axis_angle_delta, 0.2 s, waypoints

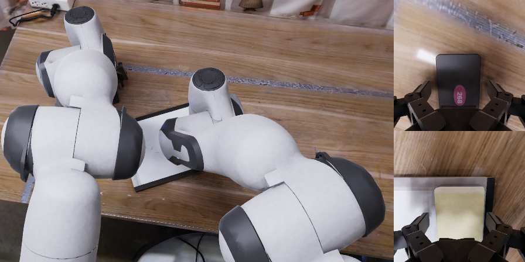R 521 48 36, -1 -1 -100, -89 -45 1, 85. L 672 371 14, 0 0 -100, 41 -91 0, 85. Camera 20 7 1131, 44 6 -90, 13 -99 0

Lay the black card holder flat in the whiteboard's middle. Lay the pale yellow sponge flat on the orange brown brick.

right position: -0.2 0.1 0.4; rotation: 0.92 0.38 0.13 0.4; gripper: 8.5
left position: 0.0 -0.1 0.0; rotation: 0.30 0.27 -0.91 0.1
